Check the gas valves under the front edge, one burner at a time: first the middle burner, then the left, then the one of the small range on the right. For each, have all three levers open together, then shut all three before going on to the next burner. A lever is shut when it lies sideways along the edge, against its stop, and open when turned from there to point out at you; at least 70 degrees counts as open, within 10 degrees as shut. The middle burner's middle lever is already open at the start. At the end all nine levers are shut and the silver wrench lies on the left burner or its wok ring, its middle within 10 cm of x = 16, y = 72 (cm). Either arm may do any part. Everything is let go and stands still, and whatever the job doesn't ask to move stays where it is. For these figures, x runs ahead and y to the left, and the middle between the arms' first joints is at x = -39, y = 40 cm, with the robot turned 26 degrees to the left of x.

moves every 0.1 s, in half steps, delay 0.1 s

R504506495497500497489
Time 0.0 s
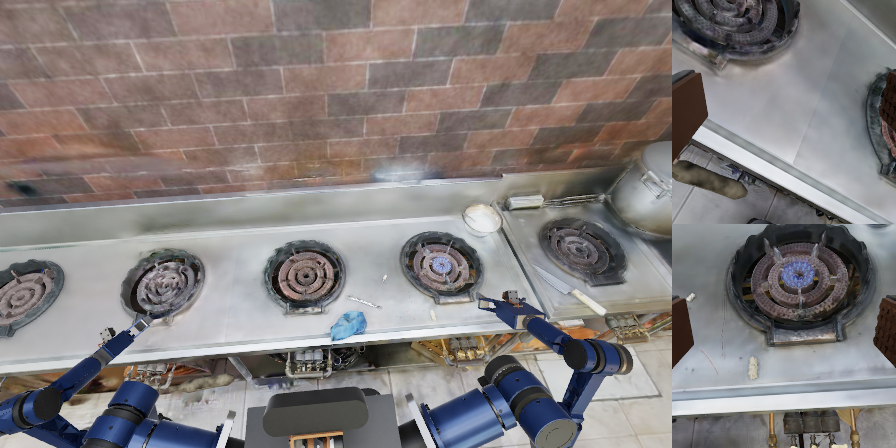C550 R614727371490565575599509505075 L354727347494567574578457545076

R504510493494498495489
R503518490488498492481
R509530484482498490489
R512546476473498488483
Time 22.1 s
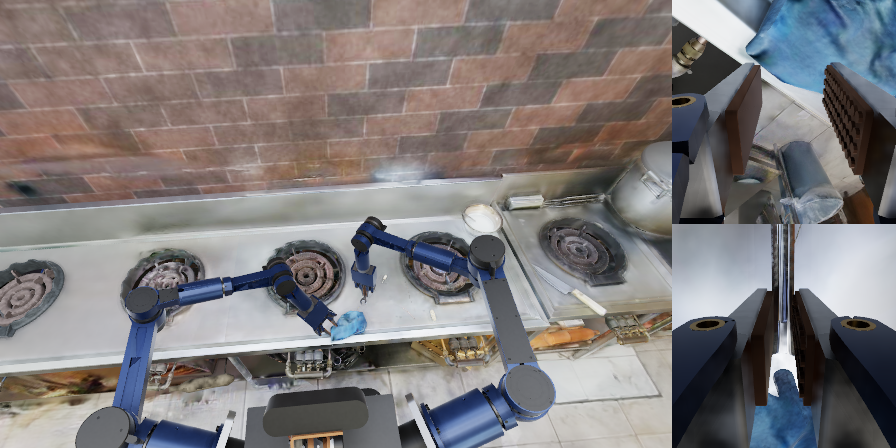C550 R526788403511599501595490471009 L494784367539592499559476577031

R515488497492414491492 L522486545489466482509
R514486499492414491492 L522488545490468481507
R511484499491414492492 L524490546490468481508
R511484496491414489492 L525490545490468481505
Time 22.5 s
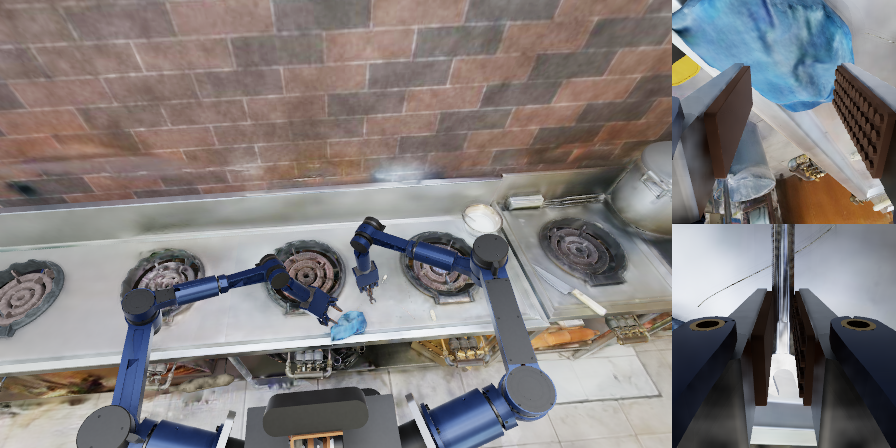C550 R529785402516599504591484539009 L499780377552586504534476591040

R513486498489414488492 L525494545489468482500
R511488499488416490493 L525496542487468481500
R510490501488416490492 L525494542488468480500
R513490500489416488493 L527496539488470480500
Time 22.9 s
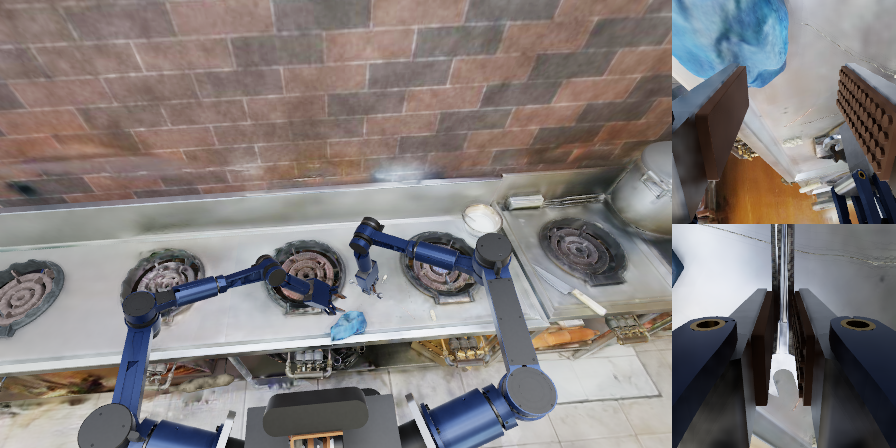C550 R531782402520598507544484588008 L505778388562578511506481598043

R511490499491428489493 L521496534489474482500
R507490501492442491493 L517496530490480487500
R504494501492456494493 L511496525493486489500
R503494500494468495493 L507496516495488493500
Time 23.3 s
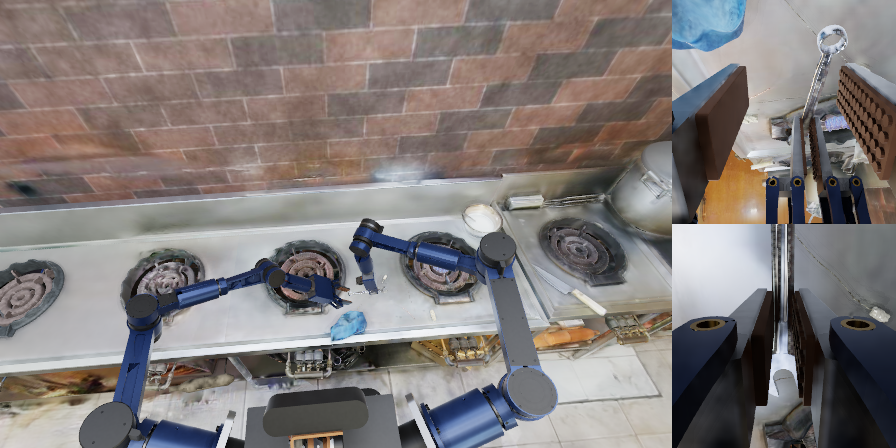C550 R533780402522597511492490599008 L509777395569570517486489598043

R503496500497486497492 L502498507497494497500
hold
hold
hold
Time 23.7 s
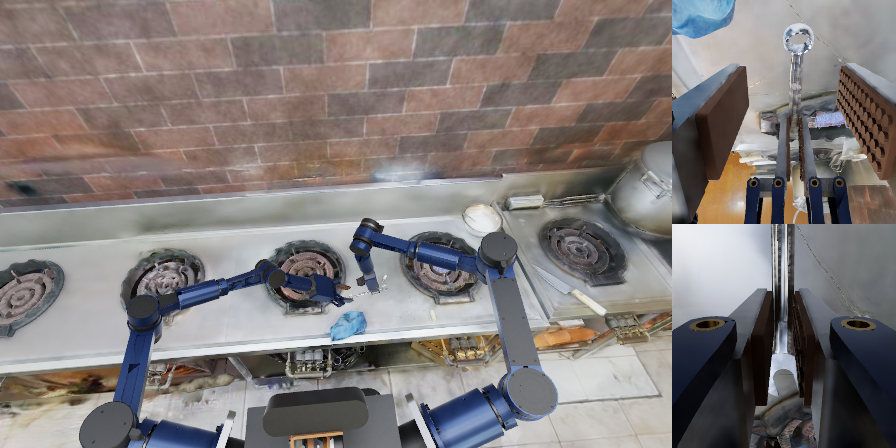C550 R534779402523597512482492598009 L510777396570569518482492598043

hold
L510510503500500500485
L519518508500500500485
L526524509500500500490
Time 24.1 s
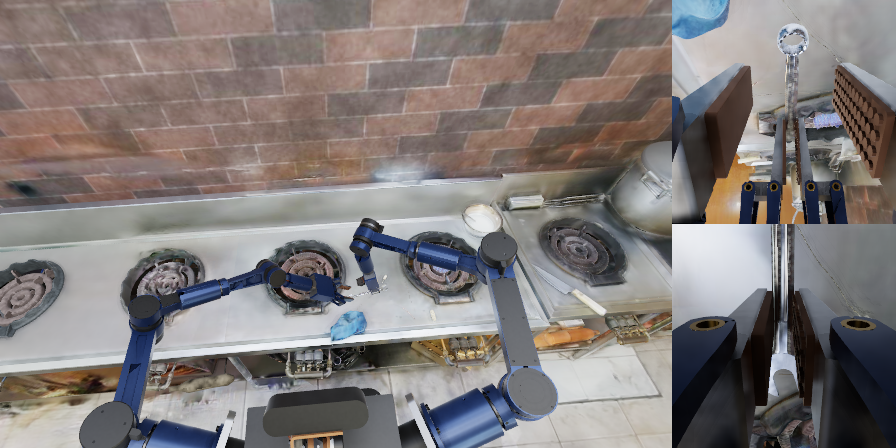C550 R534779402523597512482492598009 L511778397570569519482492598034

L531526510
L526522506
L519518506
L513512503
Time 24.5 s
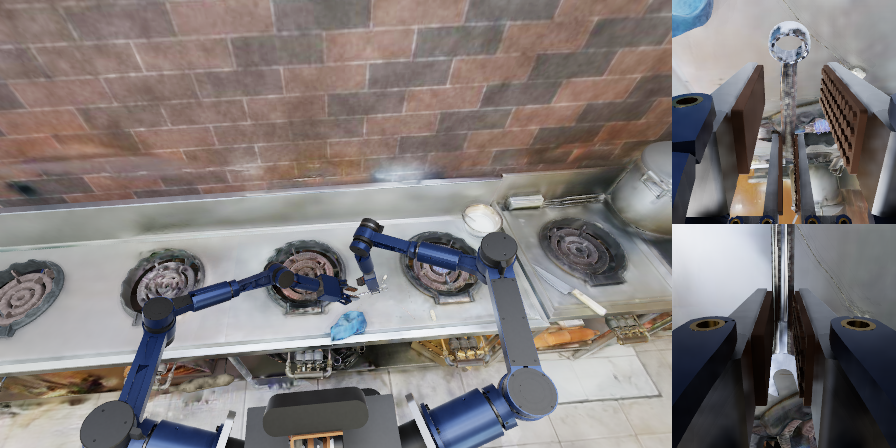C550 R534779402523597512482492598009 L517783399570569519482492598027

L507506501
L503502500500500500472
L500502500500500500472
L500500500500500500484
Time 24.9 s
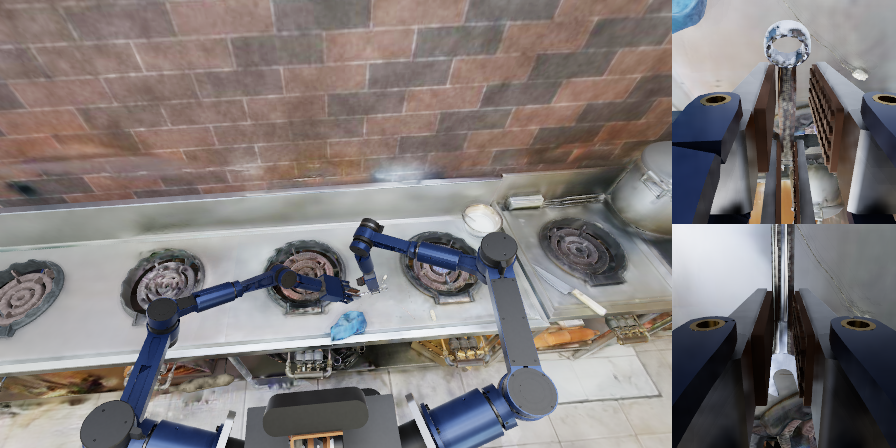C550 R534779402523597512482492598009 L518784400570569519482492598012

L500500500500500500492
L500500500500500500492
L500500500500500500492
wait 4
R500502500501500498521
R500502500501500498521
R495504496496498517523
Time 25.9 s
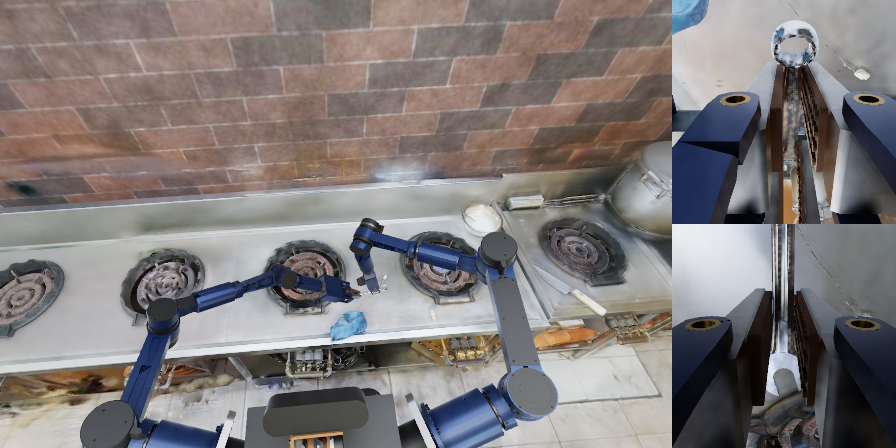C550 R534779402523597512482492598010 L518784399570569519482492598009

R494508498494496535509
R498508499493498549500
R499506502489498559500
R502506501487498565500
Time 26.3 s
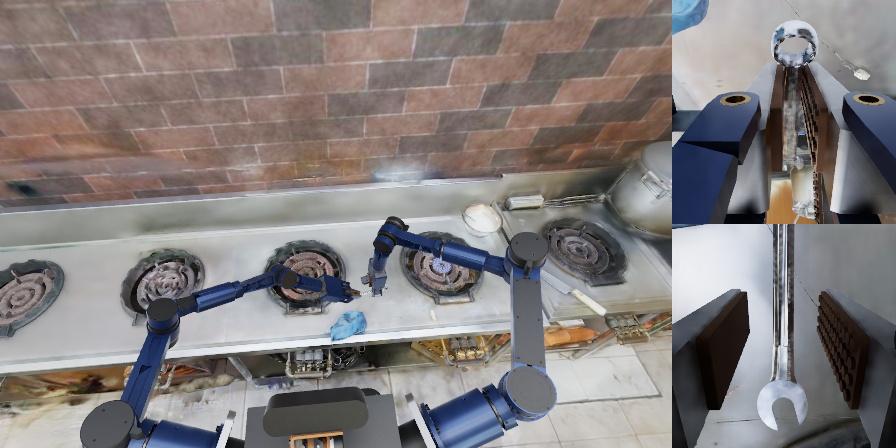C550 R531780401493599508481491598032 L518784399570569519482492598009

R502508504487498565500
R501512498487498562500
R502514504487500562500
R499512502488500548500
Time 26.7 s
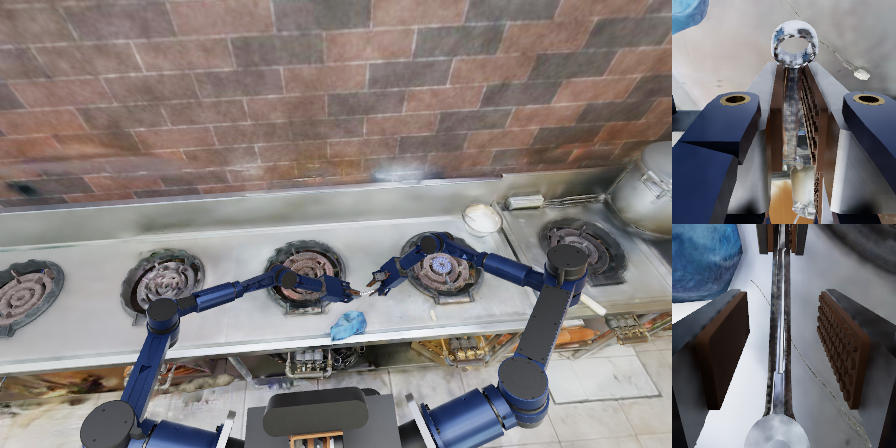C550 R528780401445583497480490597032 L518784399570569519482492598009

R498512496488502532500
R500508494495500515500
R503506497
hold
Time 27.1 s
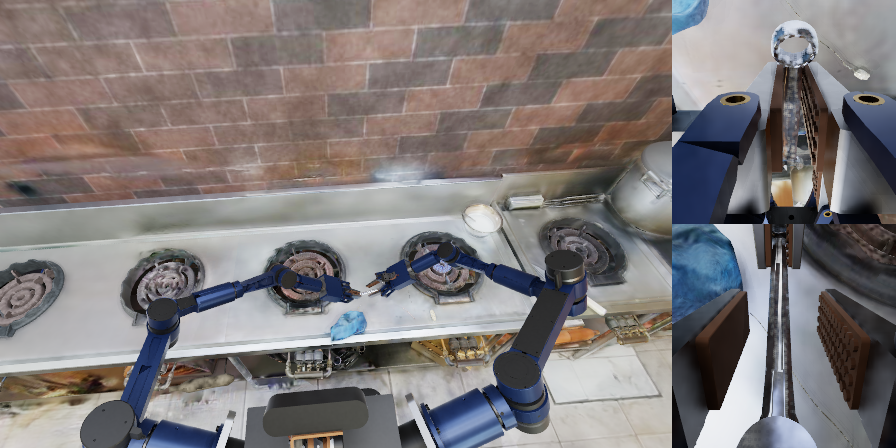C550 R527781401428569493482491598032 L518784399570569519482492598009

hold
hold
R498506496500498500493
R498510496499498502493
R500510497497500500489
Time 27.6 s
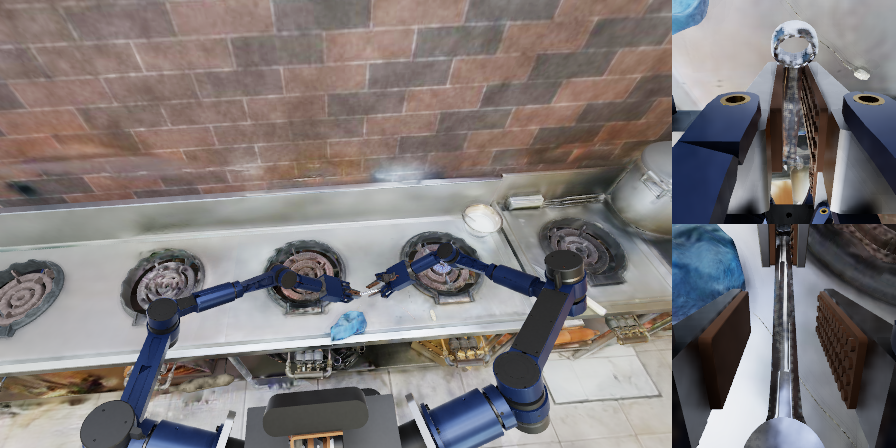C550 R527782401428569493482491598029 L518784399570569519482492598009

R500506497498500499493
R500502500501500498477
R500500500500500500480
R498500499500500500492
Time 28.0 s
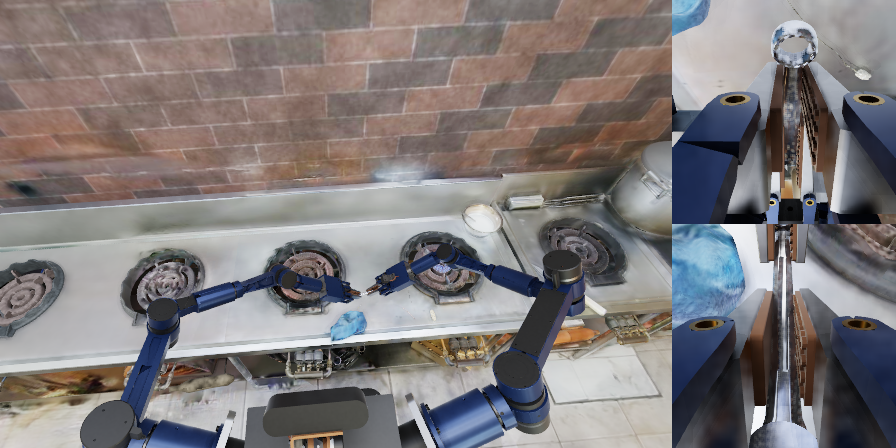C550 R527783401428569493482492598009 L518784399570569519482492598009

R500502500500500500492
R500502500500500500492
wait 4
R498500499 L500500500500500500530
L500500500500500500530
L488488498500500500532
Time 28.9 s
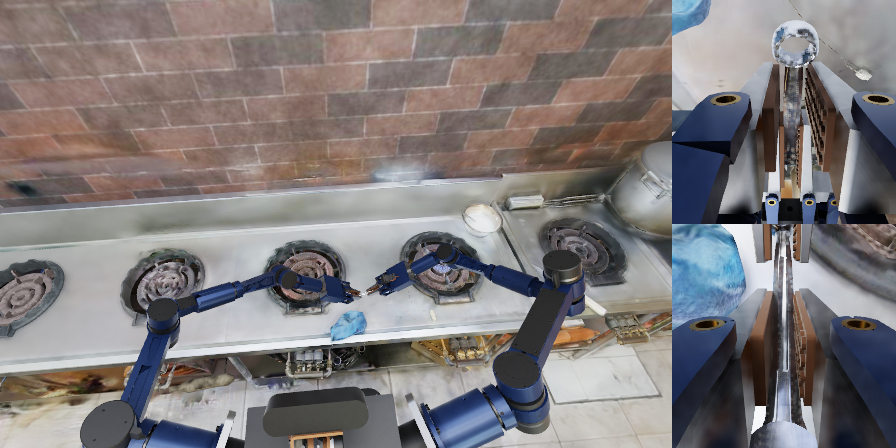C550 R527783401428569493482492598009 L518784399570569519482492598022

L476476498500498500514
R518498497503498497492 L460460495500498500506
R536494494504498493492 L449450488
R558492494506498487492 L454468455502500501506
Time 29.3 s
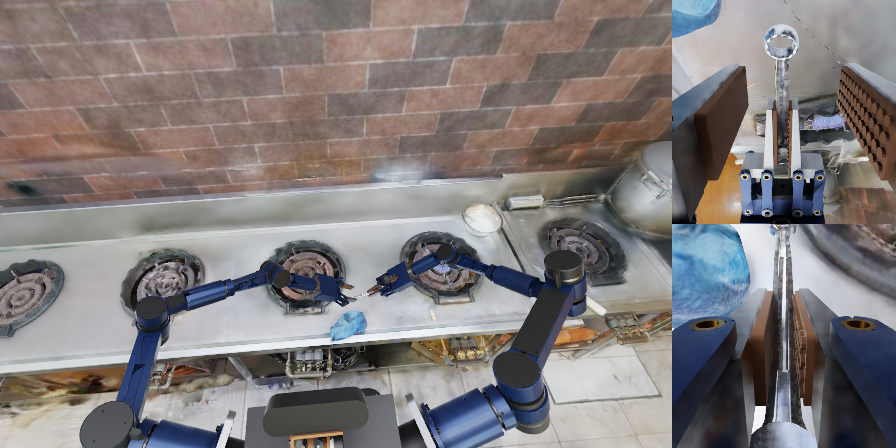C550 R530783400430571493481491598009 L512778398570569519481492598043

R575494493510496482492 L465490418500500503506
R596486492515496479492 L463496411502500504510
R611480490519494474492 L467496403502502501507
R620478492520496470492 L468494402500502500510
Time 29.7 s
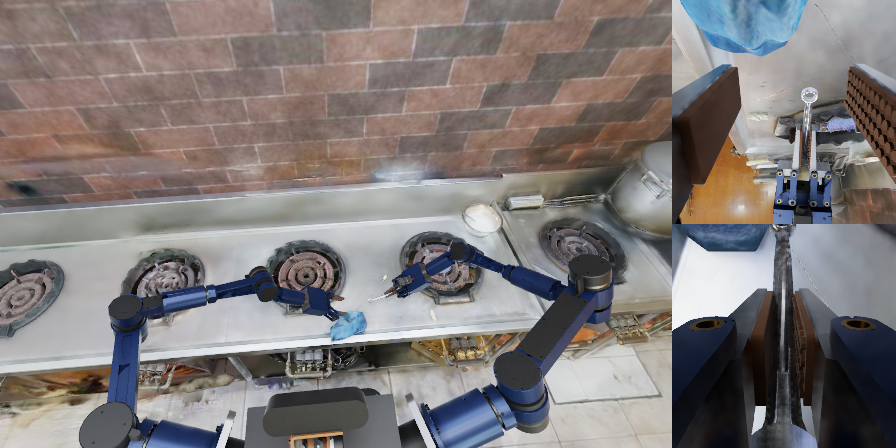C550 R548782397441581497476486596009 L504776381568570519481492598052

R618476490522498471492 L466496401500502500507
R618478490522498471492 L464496401501502498510
R621480490523498470492 L462496402501500498507
R619480493523498470492 L466498413501502498509
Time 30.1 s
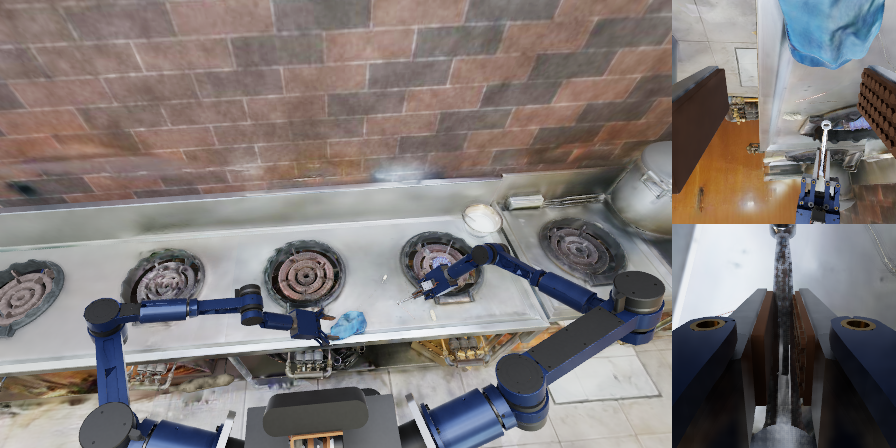C550 R573778395461592509468477592008 L496774360569570519481492598062

R620484495523500467492 L472496431500502500507
R622488499524502468492 L480498449500500500510
R619488499524504468492 L486496464500500497507
R620494497521504466492 L491498479498500499505
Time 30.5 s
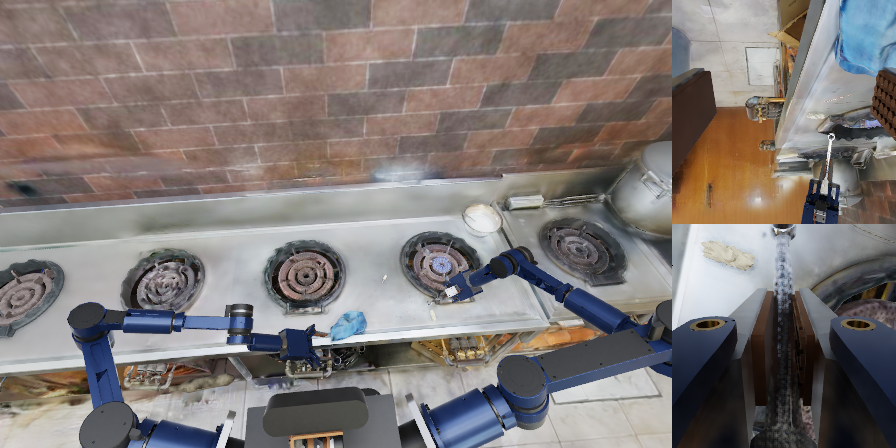C550 R599775393485595525461470587008 L491773346570569519481492598071

R623496497520502464492 L498500496
R623494497519502466492
R619494499519502466492
R620494497516502466492
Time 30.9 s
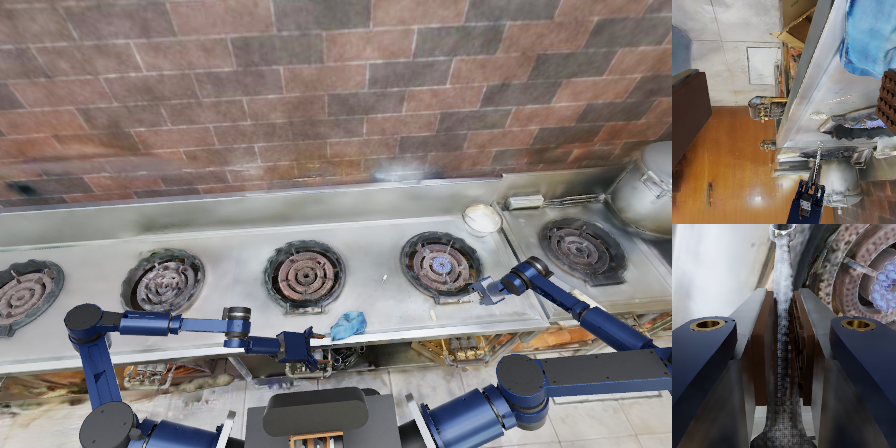C550 R625773394510591541454468583008 L490773344570569519481493598073

R619494496513500466492
R617494495510498467492
R619494493509498465492
R621496490507498467492
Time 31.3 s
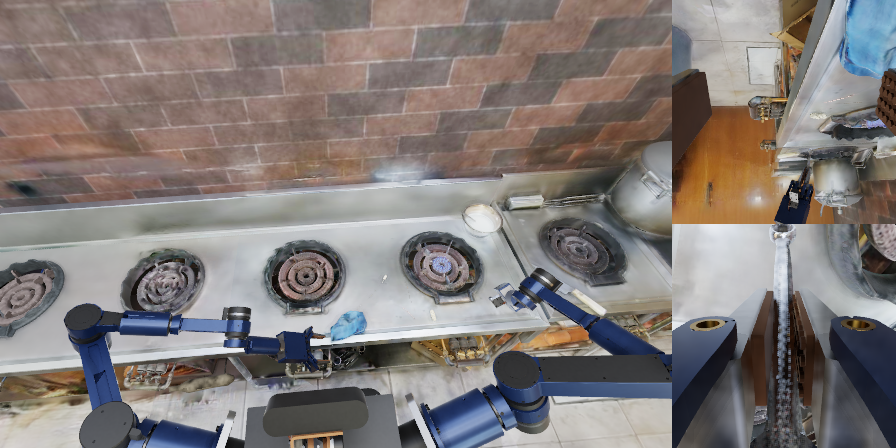C550 R648772393529582549447472580008 L490773344570569519481493598073

R623496492504494467492
R617500486502494467492
R614502484499492467492
R612506480493490471492
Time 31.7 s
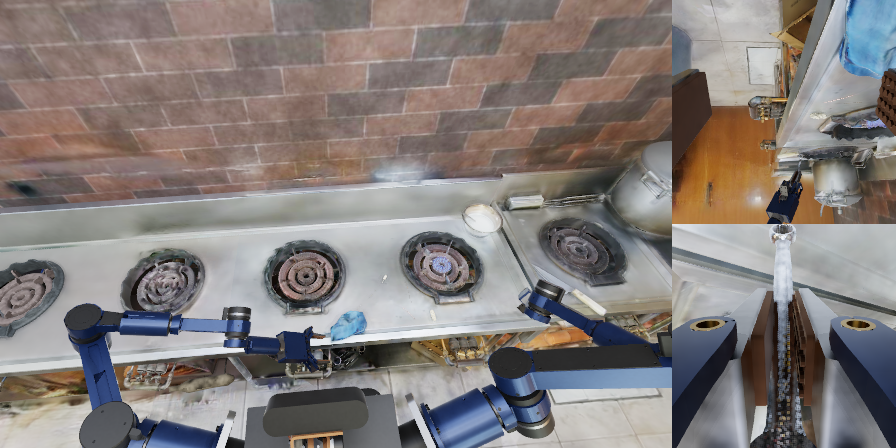C550 R677771391548569554437484576008 L490773344570569519481493598073

R614508477493490471492
R616506478492488472492
R616508475488484471492
R616506472486486473492
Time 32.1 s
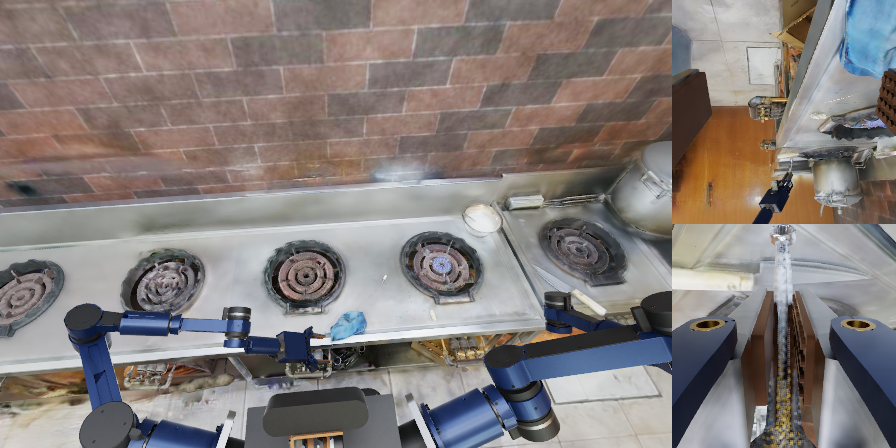C550 R702771388557559556429502570008 L490773344570569519481493598073

R612510470484486476492
R614510471483484477492
R614512471480482478492
R615514469478482479492
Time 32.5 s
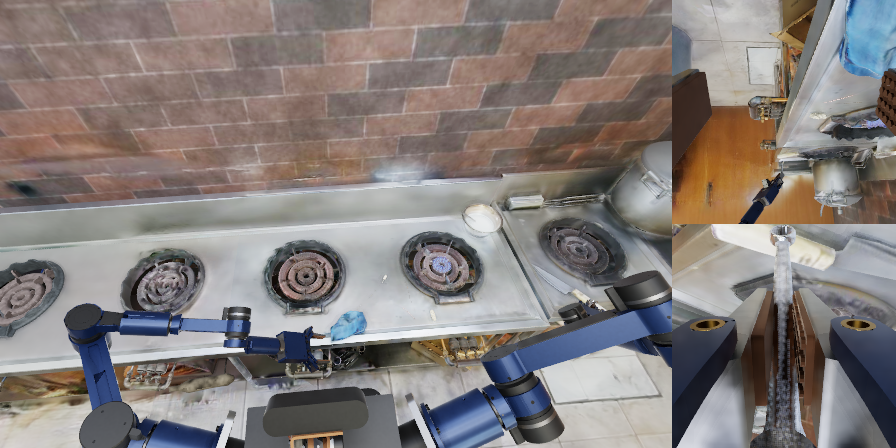C550 R727773383561555557423523559008 L490773344570569519481493598073

R615514469478482479492
R611518471477482481492
R610520473475482484492
R602530476473482485492
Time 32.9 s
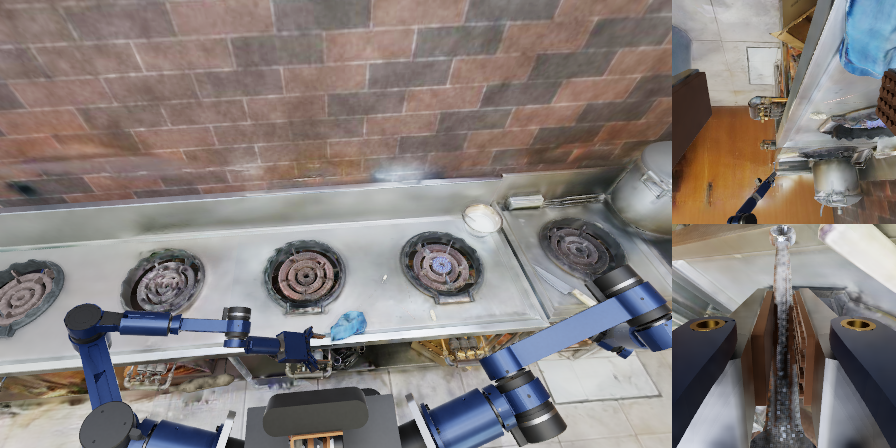C550 R752775378561555557421542544009 L490773344570569519481493598073

R600532478475482486492
R593544477472484487492
R592550478472486487492
R571552482478490489492
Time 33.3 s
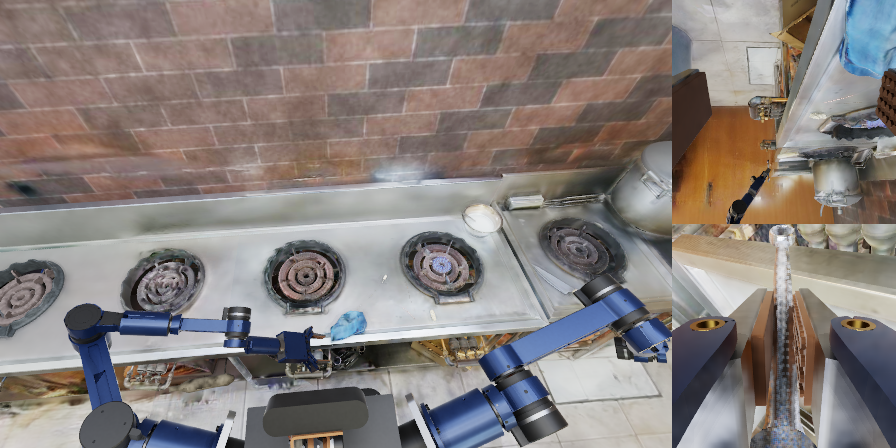C550 R774782374560560554422557524009 L490773344570569519481493598073

R554544483481494489492
R531544485485498495492
R523528491490498497492
R509512492
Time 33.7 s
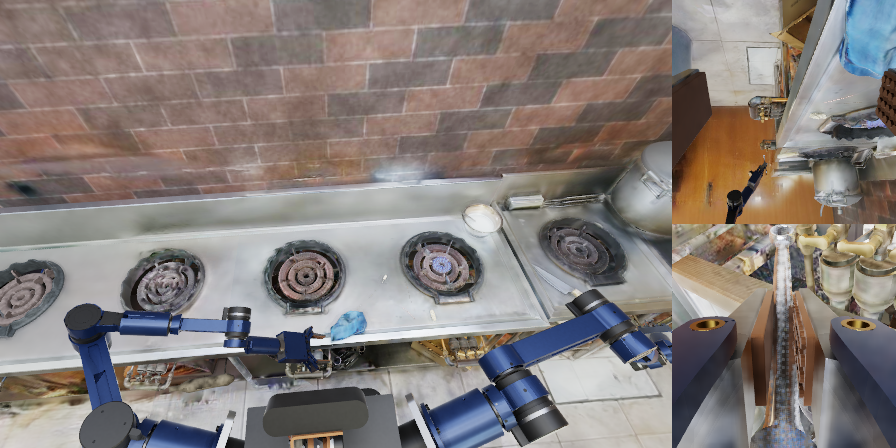C550 R784791371561563548424564513009 L490773344570569519481493598073

R500496494
R498494496
R495498496
R497498497
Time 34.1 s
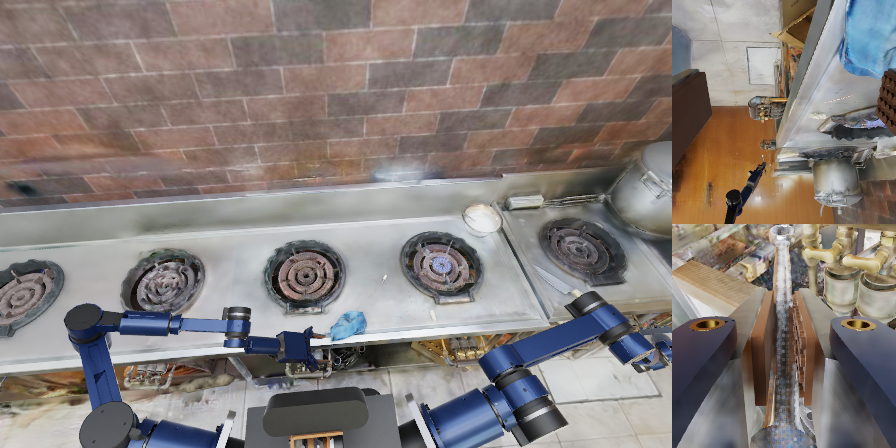C550 R785791370562563547425565512009 L490773344570569519481493598073

hold
hold
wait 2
R504508517503498500492
R508518531506498500492
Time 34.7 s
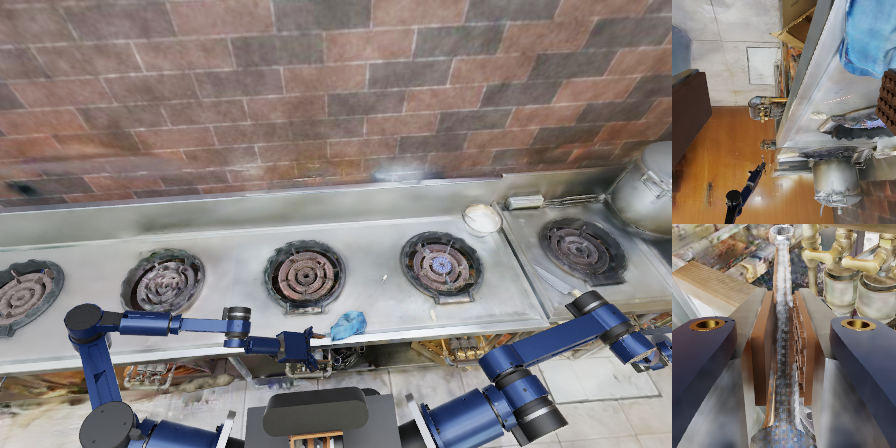C550 R785791370562563547425565512009 L490773344570569519481493598073

R507520535508498496492
R509518539508498494492
R501526533501494496492
R496526526495490493492
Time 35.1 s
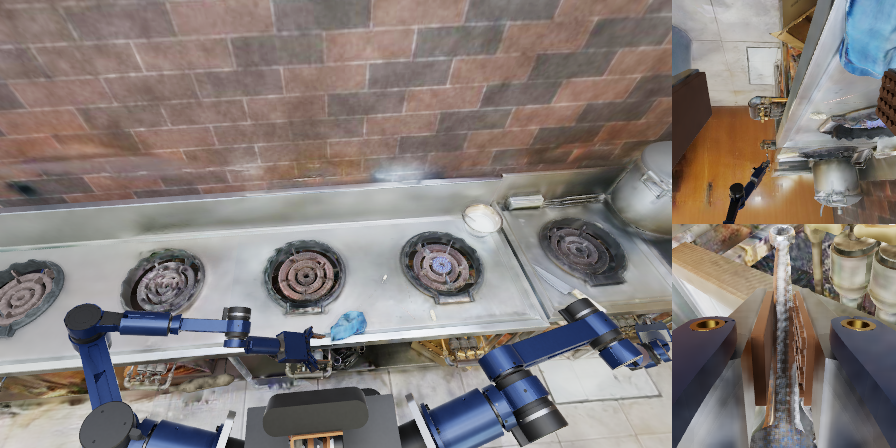C550 R787795377563559551427567513009 L490773344570569519481493598073

R489520509487488494492
R483514499483488496492
R488508492487490497492
R492502494492494501492
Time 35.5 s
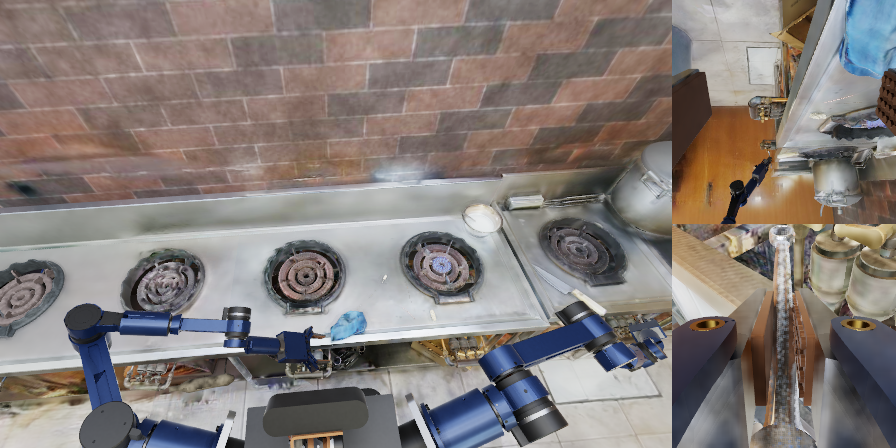C550 R785798379561561551429571500009 L490773344570569519481493598073

R499504486494498500492
R503500481497500500492
R500500479496502502492
R501498477
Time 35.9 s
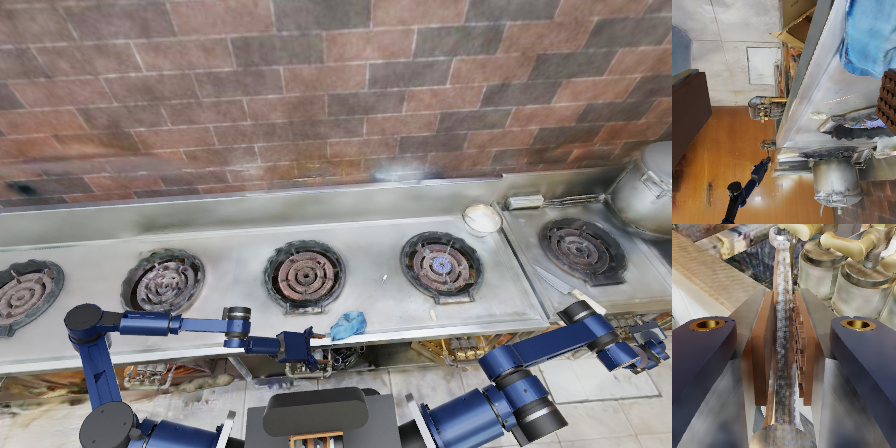C550 R784799377559563551429570496009 L490773344570569519481493598073

R498496480496502502492
R493498484
R501486493507508504492
R508478499518516507492
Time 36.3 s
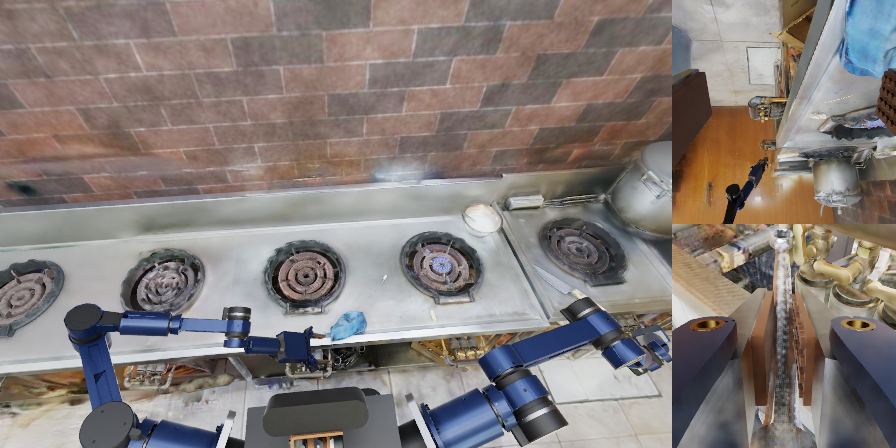C550 R783798373559565548428569495008 L490773344570569519481493598073

R501478508516514509492
R490480518516512509492
R488488524512506505492
R484496531507500504492
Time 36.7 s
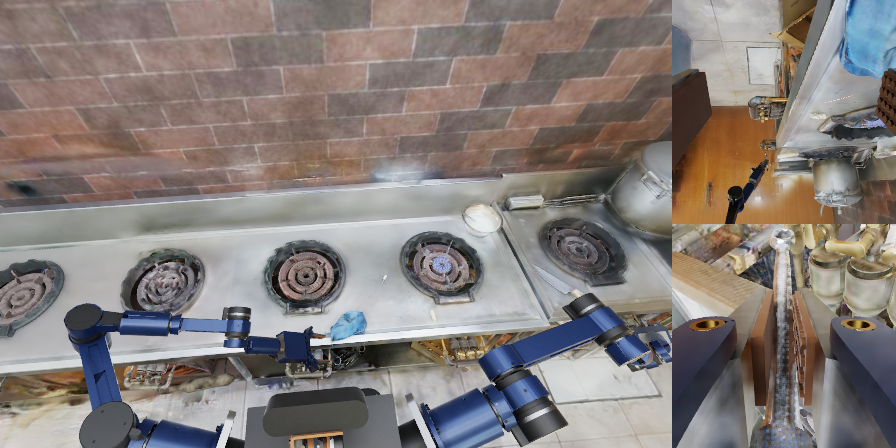C550 R783794374560562550424564513009 L490773344570569519481493598073

R482504524499494502492
R480510517493490499492
R482514506488486498492
R483518496484484497492
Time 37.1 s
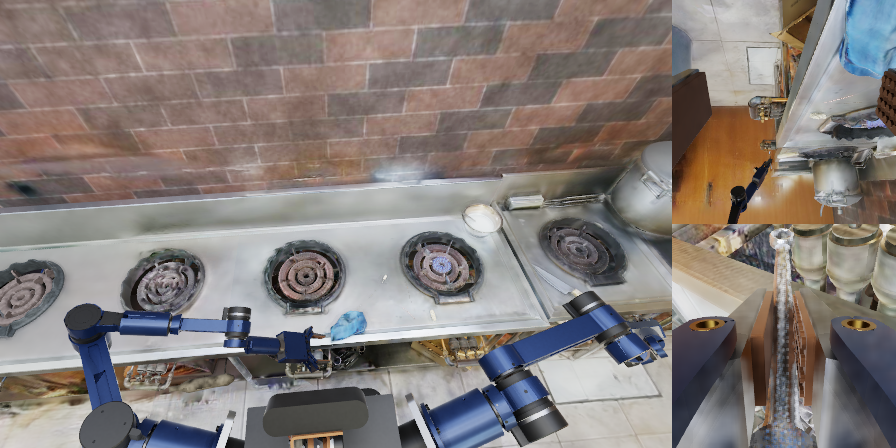C550 R779796379557564552423563508009 L490773344570569519481493598073

R487512494487490497492
R491506492491496498492
R496502489494498500492
R501500483
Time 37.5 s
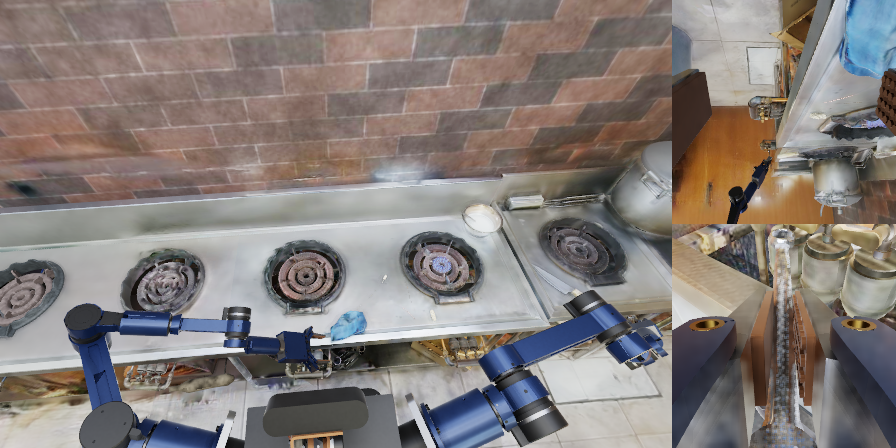C550 R776798378555567550424565497009 L490773344570569519481493598073

R501500477496500499492
R501500477494502500492
R498498480
R494498482496500502492
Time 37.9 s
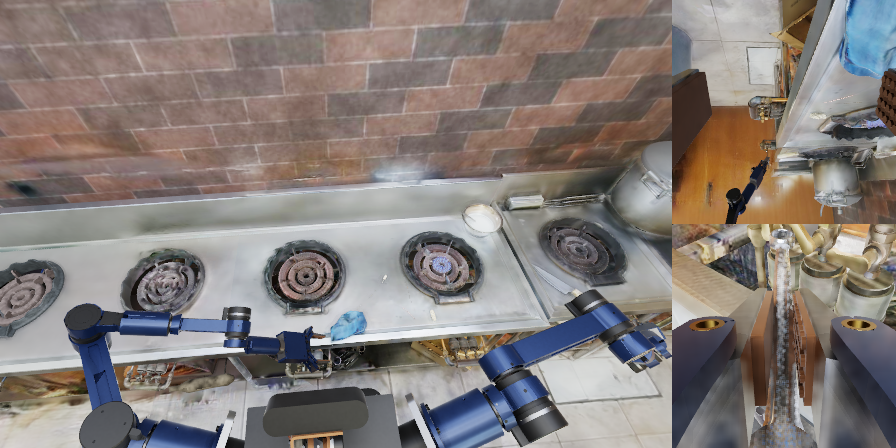C550 R776798374555569548424564495009 L490773344570569519481493598073

R499488492506508505492
R508480499516516506492
R499480510518516507492
R489480517516514509492
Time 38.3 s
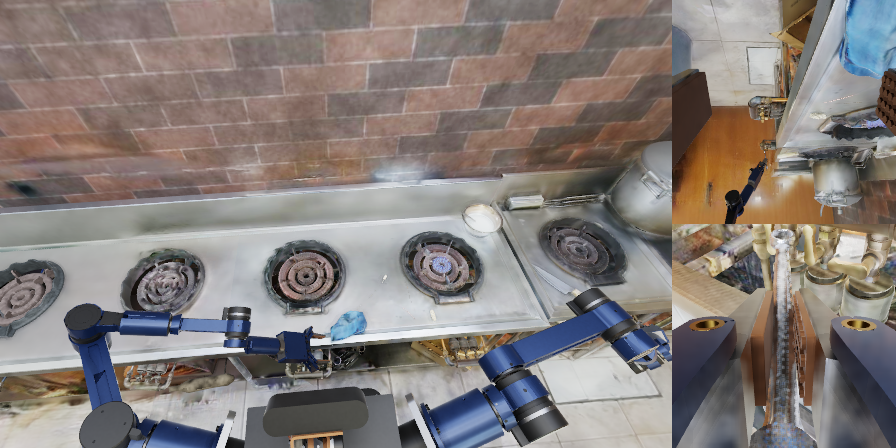C550 R777796371556568547421561505009 L490773344570569519481493598073

R485488524510506506492
R481496531507498504492
R479506524500494500492
R481510516493490499492
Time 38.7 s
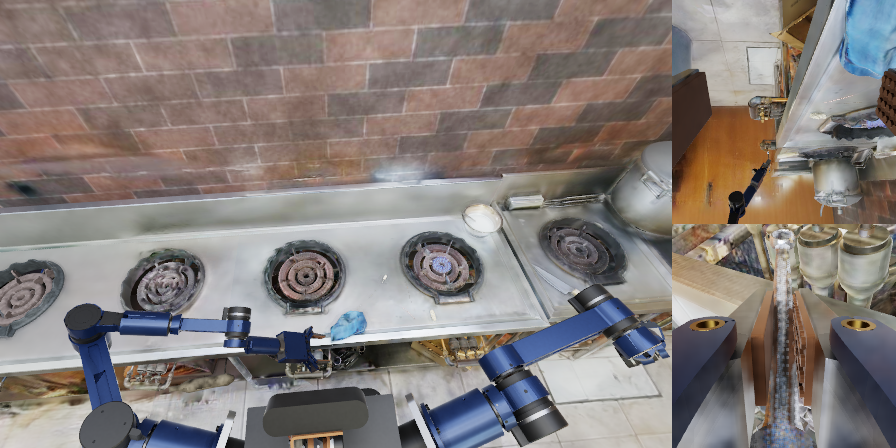C550 R773794376555567550419558511009 L490773344570569519481493598073

R481514507488486498492
R483516496484484494492
R487512491488490498492
R490508494493494499492
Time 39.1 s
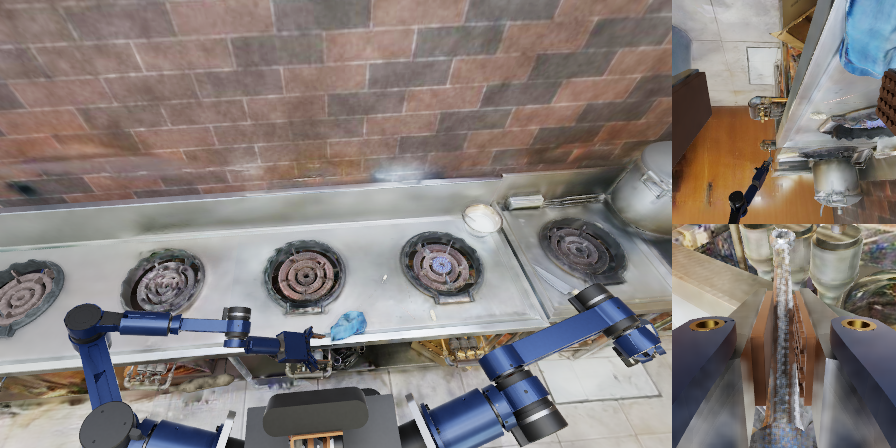C550 R769797378551570550420560499009 L490773344570569519481493598073

R498502487496498499492
R500500482497500500492
R500500479494500500492
R501500477
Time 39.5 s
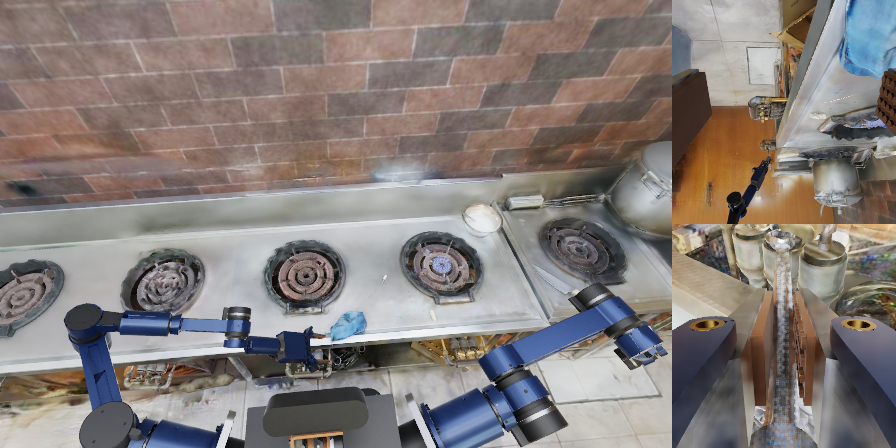C550 R768797375550572549420560495009 L490773344570569519481493598073

R498498480497502500492
R494500482
R499490492506510505492
R507480498515518507492
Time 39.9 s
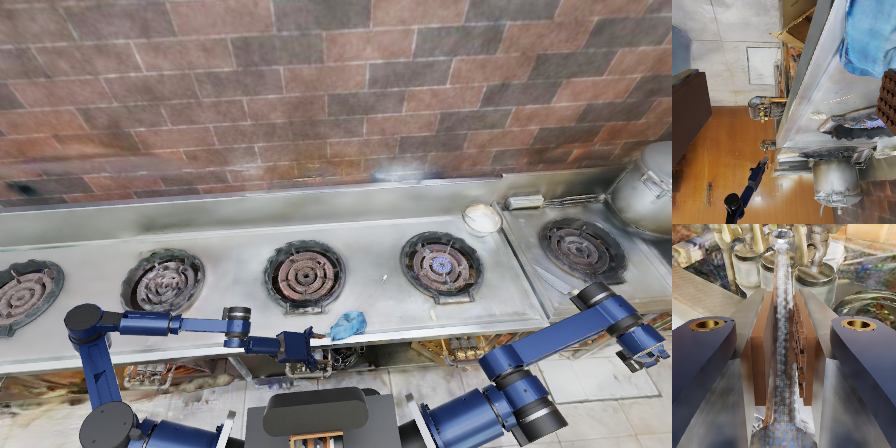C550 R767797371551573546419559496009 L490773344570569519481493598073

R501478490513516506492
R490482478508516506492
R471486473501510508492
R452490473497502510492
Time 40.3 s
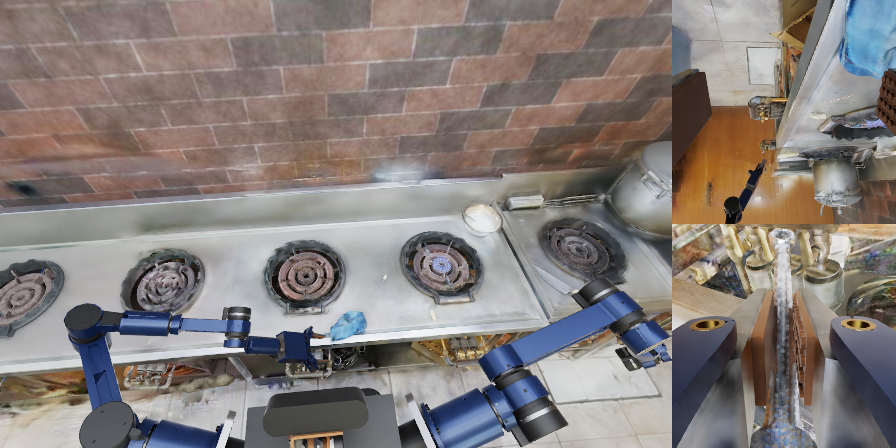C550 R766793368552572546416554511009 L490773344570569519481493598073

R450494473496500507492
R456496478496502507492
R475500495
R495502506500498500492
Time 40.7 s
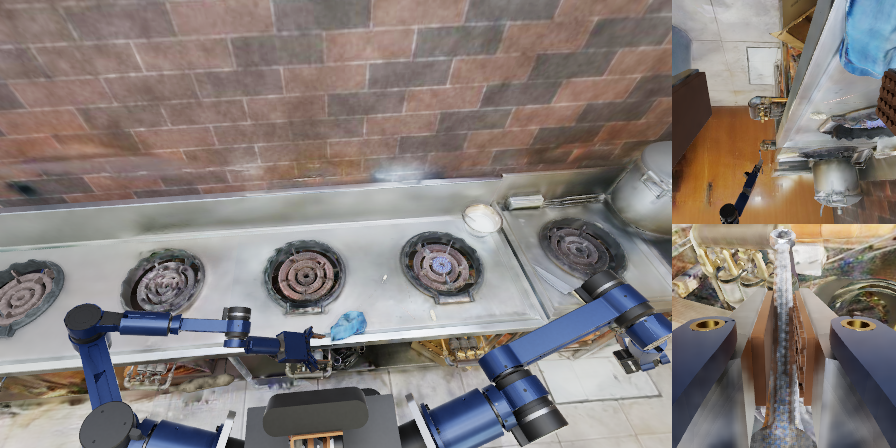C550 R756793363548576543413548511009 L490773344570569519481493598073

R501504511
R507504511503500500492
R505502507
hold
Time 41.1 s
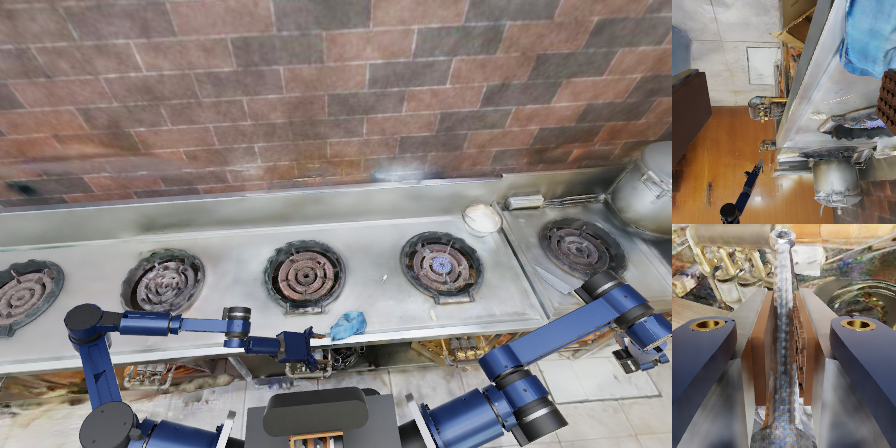C550 R756793364548576543413549510009 L490773344570569519481493598073

hold
hold
R504504514495492496492
R509510526492482491492
R512516526492480491492
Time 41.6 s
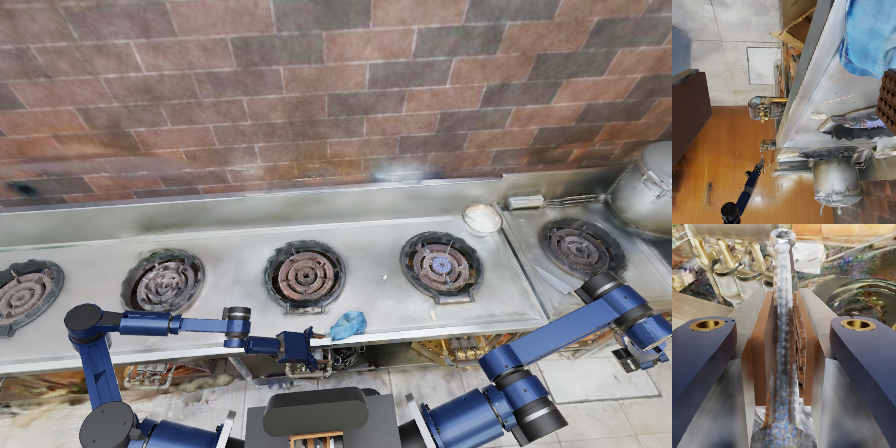C550 R757794366548576544414551506009 L490773344570569519481493598073

R514520520491482492492
R521514510492490494492
R526506501498498496492
R526502501501500496492
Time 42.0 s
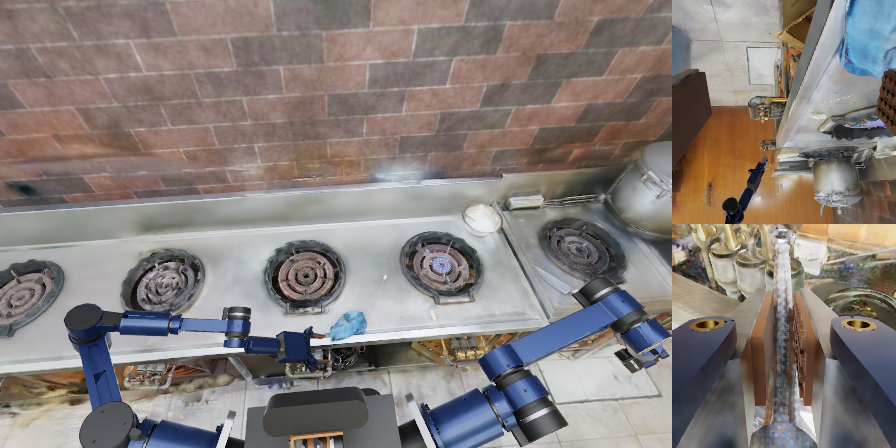C550 R761796370547575546417556494009 L490773344570569519481493598073

R524502502501500496492
R521502513501500496492
R516504519503500497492
R510504516504500498492
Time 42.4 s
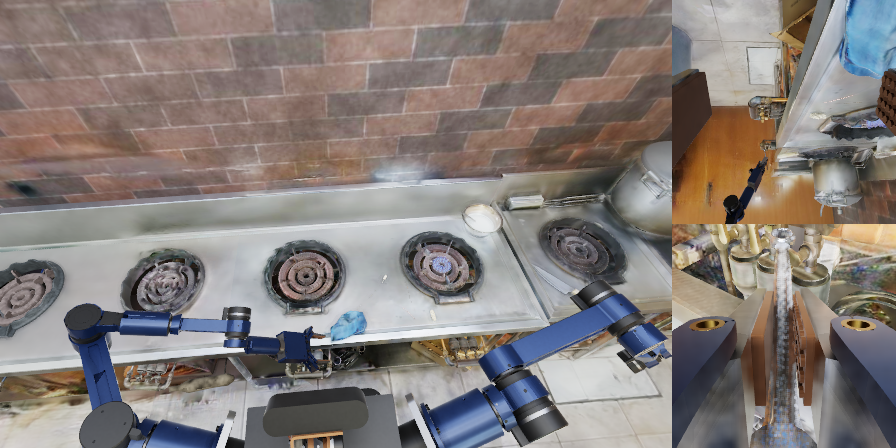C550 R767797371550574546419558494009 L490773344570569519481493598073

R505502515
R505500504
R506502492500500497492
R516502485498500496492
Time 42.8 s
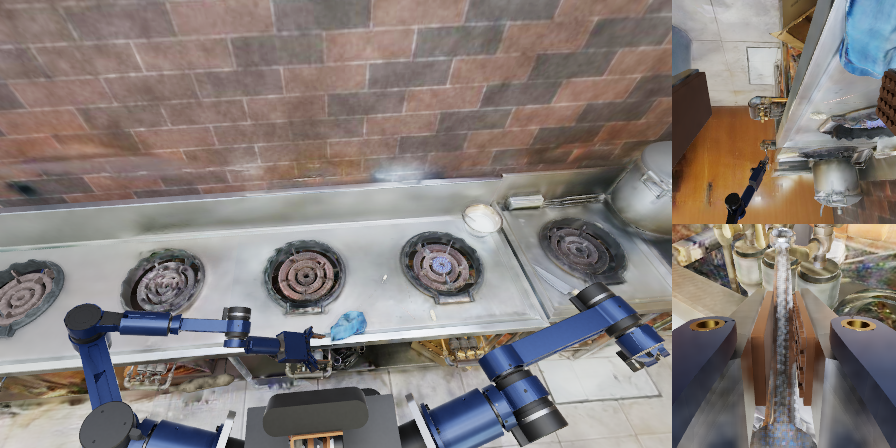C550 R768797373551572547420560495009 L490773344570569519481493598073

R520502480497500497492
R522502490498500496492
R526502501500500494492
R500500500500500500492
